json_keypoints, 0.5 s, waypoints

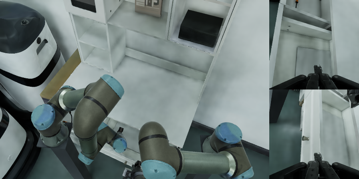R -63 -8 27, 60 21 -77, 79 -28 54, 0. L 117 119 61, 56 17 -81, 82 -29 50, 0. Camera -522 -57 1482, 58 6 -81, 10 -99 0
{"right": {"points": [-135.0, -33.1, 119.3, -70.9, -5.2, 21.3, -55.0, -10.9, 32.1]}, "left": {"points": [50.3, 98.9, 159.0, 125.5, 115.9, 66.5, 108.9, 121.7, 56.3]}}

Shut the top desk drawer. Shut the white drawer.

{"right": {"points": [-151.2, -6.0, 45.6, -68.5, 0.0, -41.7, -55.4, -4.5, -27.3]}, "left": {"points": [50.2, 99.1, 158.8, 125.6, 116.1, 66.5, 109.0, 121.9, 56.2]}}
